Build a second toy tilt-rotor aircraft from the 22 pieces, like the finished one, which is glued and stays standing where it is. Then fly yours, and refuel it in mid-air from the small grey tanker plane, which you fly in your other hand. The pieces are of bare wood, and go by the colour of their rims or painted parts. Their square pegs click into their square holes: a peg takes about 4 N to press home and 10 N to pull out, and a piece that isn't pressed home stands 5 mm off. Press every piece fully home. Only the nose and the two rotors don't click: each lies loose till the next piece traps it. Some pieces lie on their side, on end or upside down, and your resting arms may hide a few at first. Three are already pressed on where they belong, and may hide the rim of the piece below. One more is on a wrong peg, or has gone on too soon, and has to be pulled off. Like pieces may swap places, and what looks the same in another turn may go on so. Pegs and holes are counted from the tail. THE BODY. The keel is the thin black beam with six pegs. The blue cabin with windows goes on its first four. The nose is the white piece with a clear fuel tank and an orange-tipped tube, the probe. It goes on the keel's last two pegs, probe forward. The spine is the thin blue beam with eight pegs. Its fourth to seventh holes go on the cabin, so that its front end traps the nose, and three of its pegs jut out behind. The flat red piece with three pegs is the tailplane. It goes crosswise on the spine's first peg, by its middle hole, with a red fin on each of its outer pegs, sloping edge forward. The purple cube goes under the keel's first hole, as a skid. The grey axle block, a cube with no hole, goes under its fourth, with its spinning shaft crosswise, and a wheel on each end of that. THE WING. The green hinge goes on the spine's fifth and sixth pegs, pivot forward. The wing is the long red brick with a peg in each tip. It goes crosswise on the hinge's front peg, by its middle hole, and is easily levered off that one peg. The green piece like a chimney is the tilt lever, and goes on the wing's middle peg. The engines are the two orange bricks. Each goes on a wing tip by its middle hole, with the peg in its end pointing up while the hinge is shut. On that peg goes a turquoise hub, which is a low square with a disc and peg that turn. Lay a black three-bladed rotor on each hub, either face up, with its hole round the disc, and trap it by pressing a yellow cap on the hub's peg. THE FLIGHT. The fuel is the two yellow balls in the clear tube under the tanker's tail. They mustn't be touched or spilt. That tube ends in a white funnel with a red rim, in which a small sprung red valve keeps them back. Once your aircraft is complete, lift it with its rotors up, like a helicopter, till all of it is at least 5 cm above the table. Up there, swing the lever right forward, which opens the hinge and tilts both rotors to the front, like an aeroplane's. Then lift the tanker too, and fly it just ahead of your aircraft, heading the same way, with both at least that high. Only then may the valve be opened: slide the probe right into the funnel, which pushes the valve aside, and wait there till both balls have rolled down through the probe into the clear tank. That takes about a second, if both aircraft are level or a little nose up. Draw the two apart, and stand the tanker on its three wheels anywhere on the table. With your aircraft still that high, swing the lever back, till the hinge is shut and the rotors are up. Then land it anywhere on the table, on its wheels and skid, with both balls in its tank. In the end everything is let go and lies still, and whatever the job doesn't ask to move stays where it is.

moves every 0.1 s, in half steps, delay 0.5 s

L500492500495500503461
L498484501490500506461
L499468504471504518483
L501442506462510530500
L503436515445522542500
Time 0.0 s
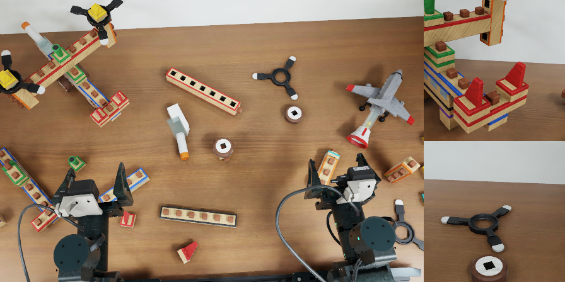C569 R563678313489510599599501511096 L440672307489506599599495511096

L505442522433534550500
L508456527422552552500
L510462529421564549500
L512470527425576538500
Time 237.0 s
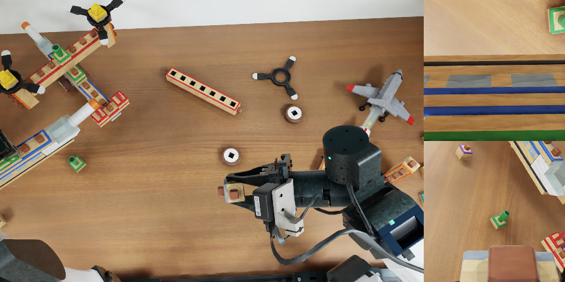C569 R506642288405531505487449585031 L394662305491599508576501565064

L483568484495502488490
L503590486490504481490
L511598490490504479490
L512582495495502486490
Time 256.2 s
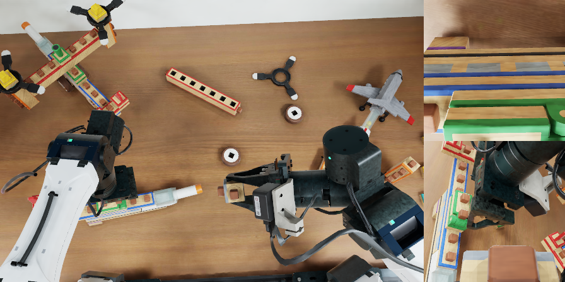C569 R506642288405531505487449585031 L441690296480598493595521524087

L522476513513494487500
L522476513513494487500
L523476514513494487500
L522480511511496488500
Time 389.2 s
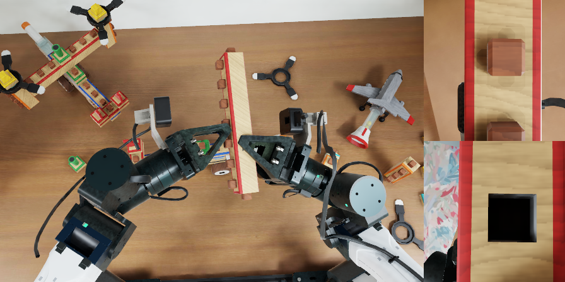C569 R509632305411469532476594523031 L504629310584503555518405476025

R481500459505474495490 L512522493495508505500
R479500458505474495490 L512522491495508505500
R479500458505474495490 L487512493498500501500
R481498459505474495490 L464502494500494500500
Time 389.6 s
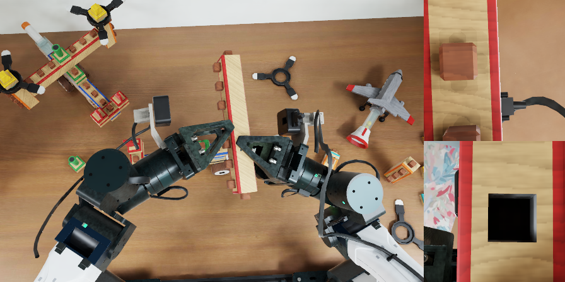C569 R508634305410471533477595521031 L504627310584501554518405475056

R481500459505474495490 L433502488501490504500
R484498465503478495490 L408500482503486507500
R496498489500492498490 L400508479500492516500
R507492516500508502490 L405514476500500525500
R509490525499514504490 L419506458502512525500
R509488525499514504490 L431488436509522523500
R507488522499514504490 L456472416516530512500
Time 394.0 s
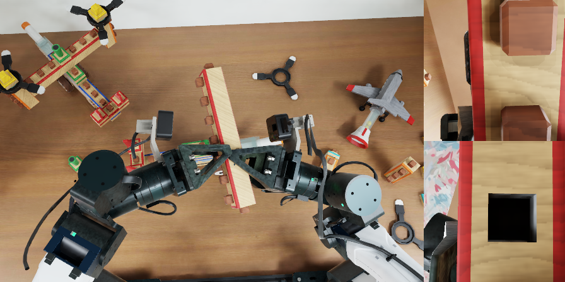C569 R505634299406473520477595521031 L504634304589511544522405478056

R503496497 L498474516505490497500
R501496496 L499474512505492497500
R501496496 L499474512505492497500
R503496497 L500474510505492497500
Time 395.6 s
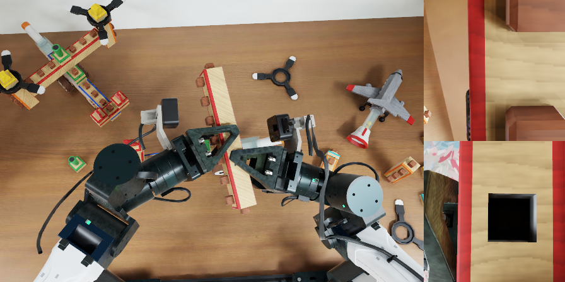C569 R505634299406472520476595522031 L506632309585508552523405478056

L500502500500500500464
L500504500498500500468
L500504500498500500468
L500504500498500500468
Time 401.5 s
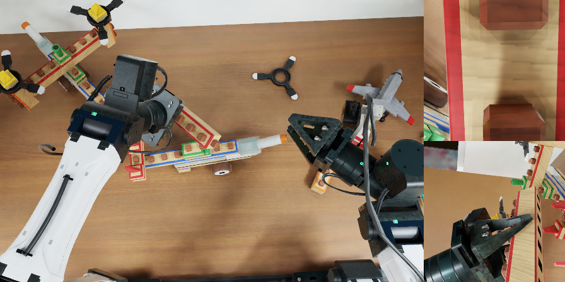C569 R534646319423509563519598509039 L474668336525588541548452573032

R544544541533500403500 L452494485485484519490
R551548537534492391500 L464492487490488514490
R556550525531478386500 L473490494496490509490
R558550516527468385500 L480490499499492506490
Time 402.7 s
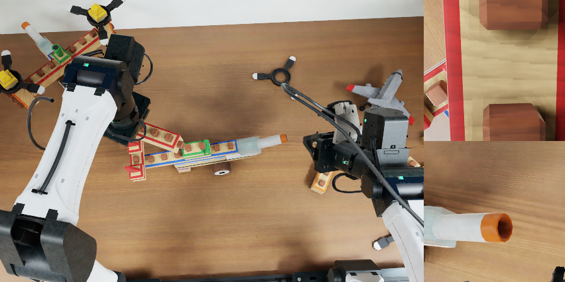C569 R552677322462575554592527527025 L454675329493599509539494592032

R535494484493436453500
R527490488493446461500
R520488494496458472500
R513488497497466479500
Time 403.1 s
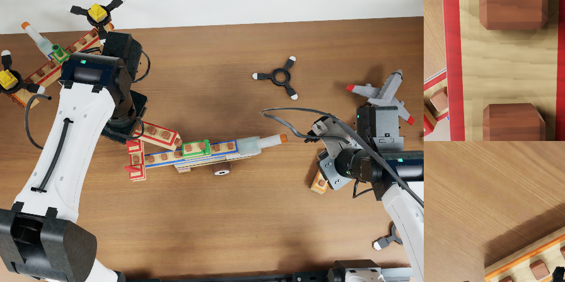C569 R561686313484594531577492564025 L452674329491599508536495593032

R508486502499478485500
R503484507502486490500
R500484510503490495500
R497484512503492497500
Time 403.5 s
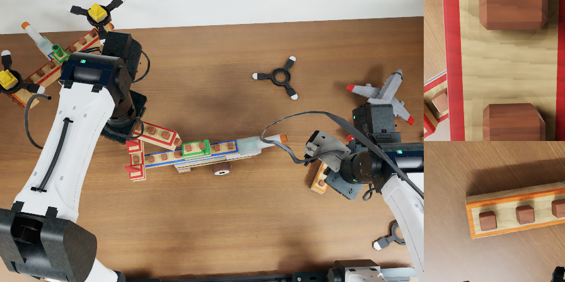C569 R565687309495598521556485581025 L452674329491599508536495593032

R498484510503494497500
R498484510503496497500
R498486508
R499492506
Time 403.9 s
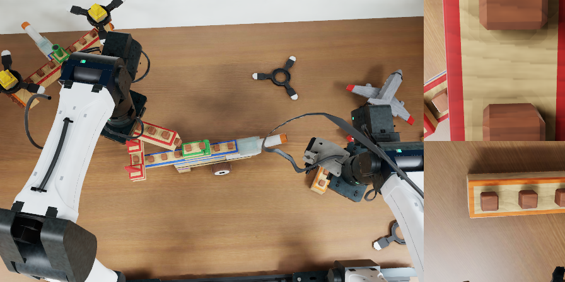C569 R567688307498598519548484587025 L452674329491599508536495593032

R500496502
hold
hold
hold
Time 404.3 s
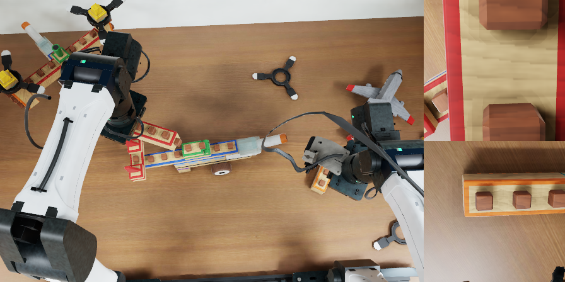C569 R566686308499598520545483587025 L452674329491599508536495593032

hold
R502514500496500501500
R504526499490502500500
R504558499480504499500
R507582497471504499500
R506594493471504501500
R508596483471504501500
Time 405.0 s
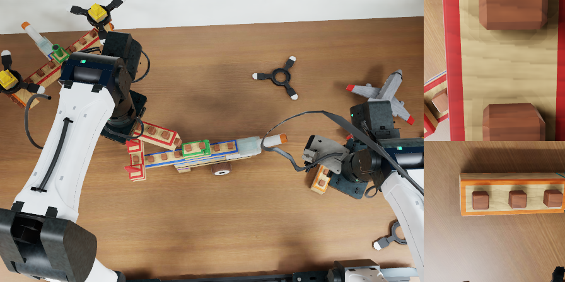C569 R566686309500598520545482588025 L452674329491599508536495593032

R508574483479504501500
R508556485485504501500
R505534487491504502500
R505524489496504501500
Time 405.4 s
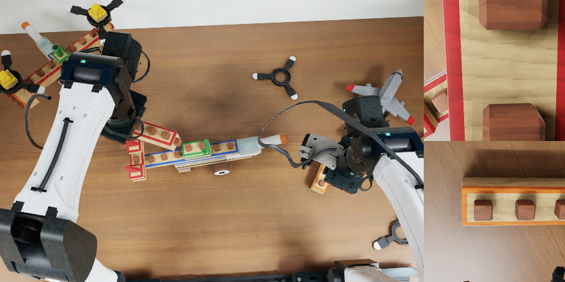C569 R566693311500599511544490589025 L452674329491599508536495593032

R505530479491504502500
R505542468487504501500
R506554464485504501500
R505560470487504501500
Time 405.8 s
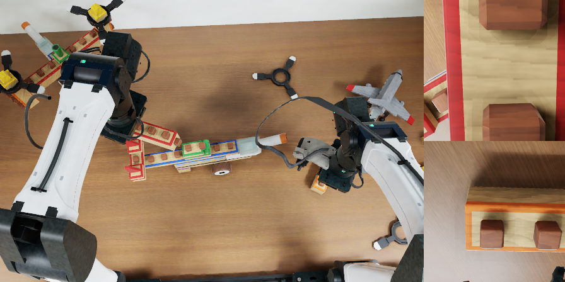C569 R567703311501600502545498589025 L452674329491599508536495593032

R505556477491504502500
R505552479493504503500
R505544479493504503500
R505540479493504503500
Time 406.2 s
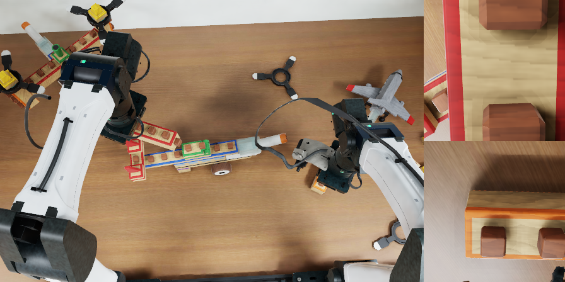C569 R567705311501600501545499589025 L452674329491599508536495593032

R504532484496504501500
R504524491500502502500
R505518489
R504518482
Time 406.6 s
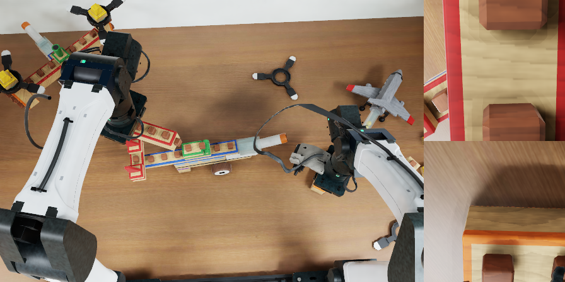C569 R567713311501600500545499589025 L452674329491599508536495593032

R505516481493504503500
R505518481493504503500
R505516481493504503500
R505516481496504501500
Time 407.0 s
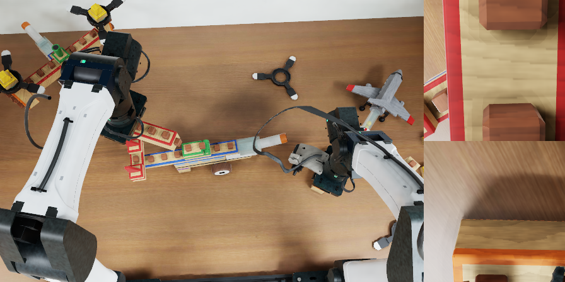C569 R567714312501600502545498589025 L452674329491599508536495593032

R502514484
R500508490
R499502496
R499502496
R499502496
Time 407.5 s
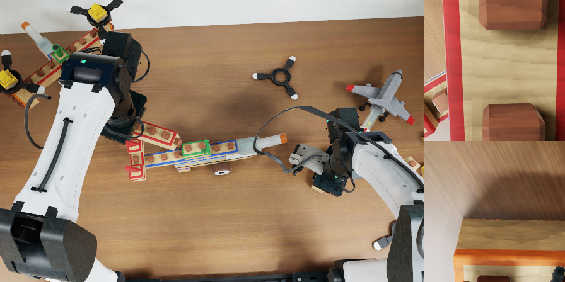C569 R567715311501600501546498589025 L452674329491599508536495593032

R499502496
R499502496
R499502496
R499502496
R499502496
R499502496
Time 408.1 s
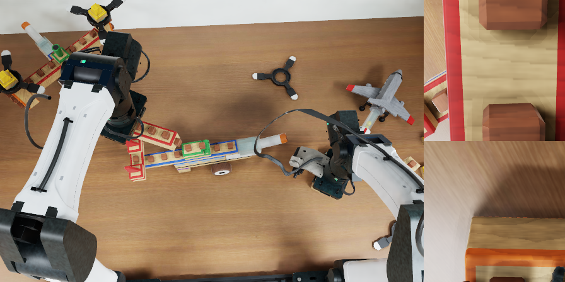C569 R567716310501600501546499589025 L452674329491599508536495593032

R499502496
R499502496498500501475
R499502496498500501475
R502504500498500500488
R502504500498498500488
R502504500498498500488
R502504500
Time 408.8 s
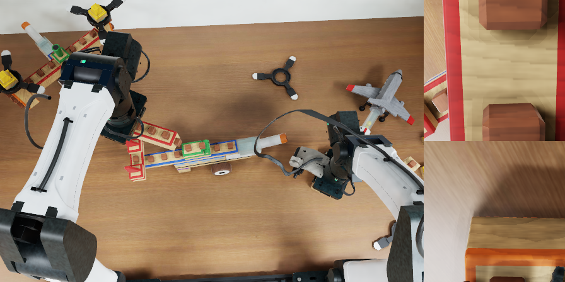C569 R567716310500600501546499589013 L452674329491599508536495593032

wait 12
R502486511504500499490
R499470520508500500490
R499430533514500501490
R497388547518500500490
R497340573529500501490
R495316581533498501490
R495318558526498502490
R493326537522498501490
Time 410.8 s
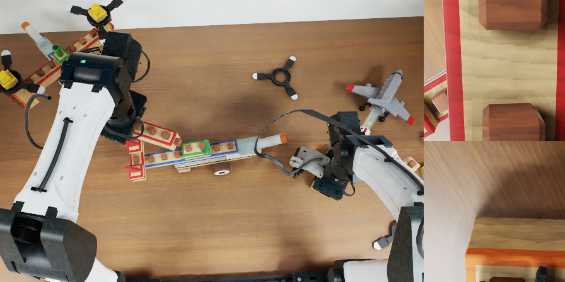C569 R567715308500600497547503588013 L452674329491599508536495593032

R490354518520494503490
R484376508519492505490
R470418503519484507490
R459450507522478511490
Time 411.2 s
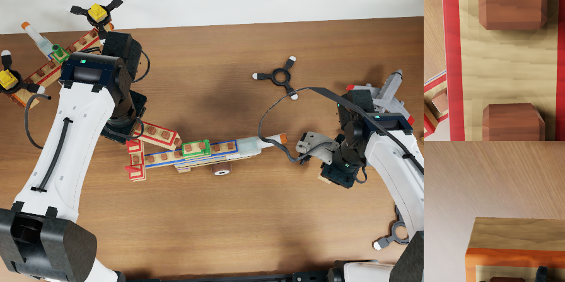C569 R567696313500600500547500588013 L452674329491599508536495593032

R434478526533464518490
R416498542544454525490
R397508546551442528490
R387508545554436531490
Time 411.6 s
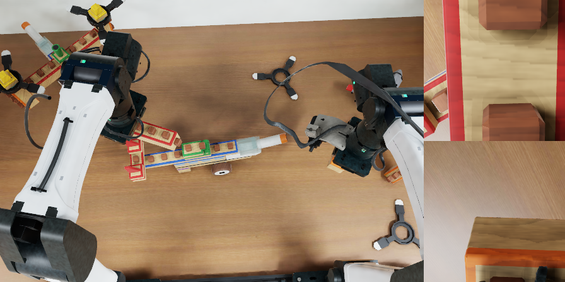C569 R566677313499600501546500589013 L452674329491599508536495593032

R380494538561432531490
R377484526563430531490
R374472510565426530490
R373464497567424528490
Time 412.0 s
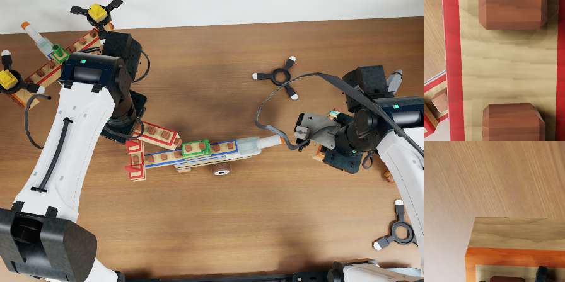C569 R557679318489598516533488594013 L452674329491599508536495593032

R378454477572424527490
R382448462572424525490
R394442444574426526490
R401438433575428524490
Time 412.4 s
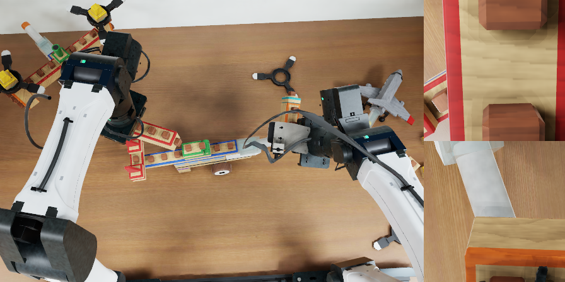C569 R540684327466585540507460591013 L452674329491599508536495593032

R418440427569436520490
R430440430566442518490
R446454434558452516490
R453468436551458512490
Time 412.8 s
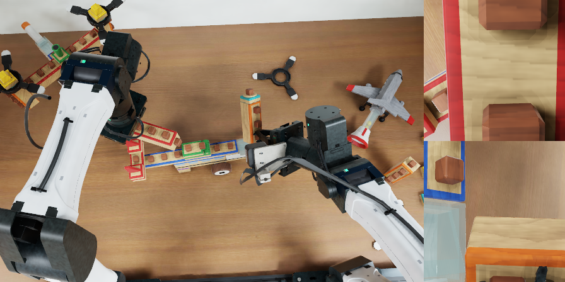C569 R522681326438559551486427567013 L452674329491599508536495593032

R461490448537466507490
R464502463530474505490
R450500484525480506490
R437488497521484505490
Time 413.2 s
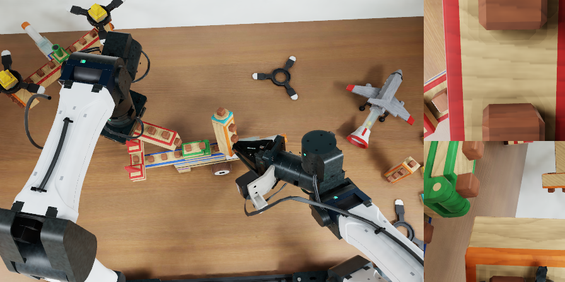C569 R509676317416531545481406528013 L452674329491599508536495593032

R442476509517490506490
R452460522519498507490
R466442531522506509490
R476438533522508511490
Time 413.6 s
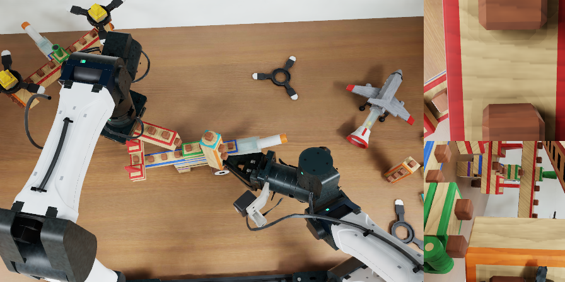C569 R504678310409521537482402510013 L452674329491599508536495593032

R483442529519508508490
R484448523515506508490
R485448521515504508490
R483448519515502508490
